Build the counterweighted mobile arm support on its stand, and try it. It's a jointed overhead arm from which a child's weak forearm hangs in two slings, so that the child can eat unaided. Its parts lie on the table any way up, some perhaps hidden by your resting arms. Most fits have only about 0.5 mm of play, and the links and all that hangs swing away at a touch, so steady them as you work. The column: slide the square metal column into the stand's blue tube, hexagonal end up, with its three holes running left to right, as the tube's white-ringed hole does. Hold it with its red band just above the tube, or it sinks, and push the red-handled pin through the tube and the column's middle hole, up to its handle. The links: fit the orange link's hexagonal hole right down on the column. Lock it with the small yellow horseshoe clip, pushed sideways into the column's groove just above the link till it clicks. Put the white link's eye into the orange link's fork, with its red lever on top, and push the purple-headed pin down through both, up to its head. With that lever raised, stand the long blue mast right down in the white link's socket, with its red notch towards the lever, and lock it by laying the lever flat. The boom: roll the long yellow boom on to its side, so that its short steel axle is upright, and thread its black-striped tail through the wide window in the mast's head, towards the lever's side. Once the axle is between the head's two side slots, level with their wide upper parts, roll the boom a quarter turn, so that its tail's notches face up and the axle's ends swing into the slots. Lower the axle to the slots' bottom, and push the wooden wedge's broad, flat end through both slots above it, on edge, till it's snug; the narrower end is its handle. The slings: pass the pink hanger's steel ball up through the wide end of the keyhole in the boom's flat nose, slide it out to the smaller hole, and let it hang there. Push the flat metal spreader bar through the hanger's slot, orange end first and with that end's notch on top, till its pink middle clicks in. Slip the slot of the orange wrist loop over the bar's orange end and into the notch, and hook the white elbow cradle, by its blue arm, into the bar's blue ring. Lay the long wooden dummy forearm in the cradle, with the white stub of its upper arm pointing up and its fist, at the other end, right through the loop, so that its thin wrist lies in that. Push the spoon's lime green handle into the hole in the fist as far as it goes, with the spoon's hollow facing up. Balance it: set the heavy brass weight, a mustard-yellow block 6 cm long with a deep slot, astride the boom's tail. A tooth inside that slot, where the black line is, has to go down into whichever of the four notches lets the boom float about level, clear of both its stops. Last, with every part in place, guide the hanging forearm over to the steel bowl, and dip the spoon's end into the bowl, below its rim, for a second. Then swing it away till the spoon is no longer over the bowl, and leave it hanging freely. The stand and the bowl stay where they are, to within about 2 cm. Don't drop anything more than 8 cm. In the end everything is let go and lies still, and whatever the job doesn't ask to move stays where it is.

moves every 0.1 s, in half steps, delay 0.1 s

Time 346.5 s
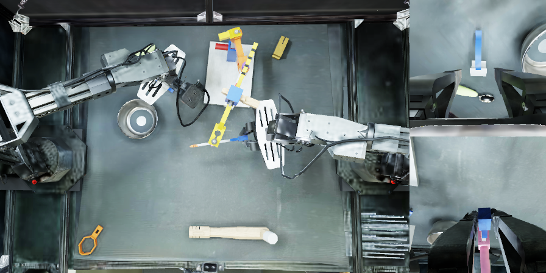C584 R513673265464593497515503401012 L459689303485598515555496583040

L490506506498498505500
L491502506
L494500507
L496500506
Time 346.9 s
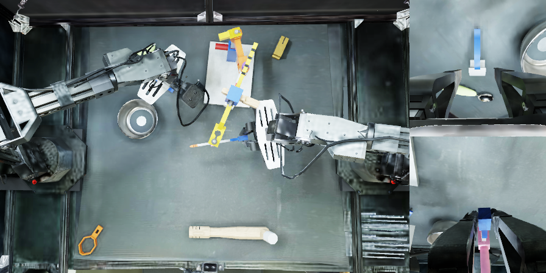C584 R513673265464593497515503401012 L458689303483598514555498583040

L496500506
L495502504
L495500504
L495500504
L496500506
L495500504
L496500506
L496500506
L496500506
L492522507
L490538508499500503500
L490540506
L486540503
L485538500
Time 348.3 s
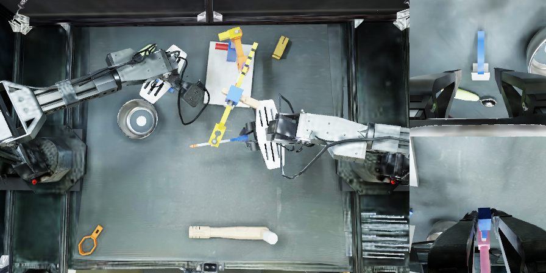C584 R513673265464593497515503401012 L459693305484598514556497583040

L484534502
L485530500
L485528500
L485526500
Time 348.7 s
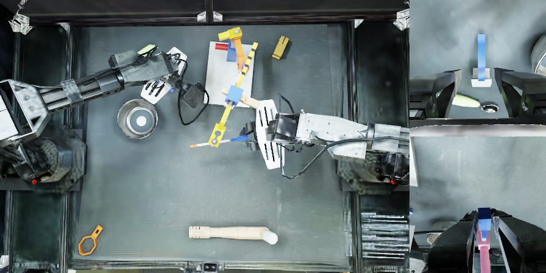C584 R513673265464593497515503401012 L458698305484598514556497583040

L484526498
L485522500
L485518500
L486514497
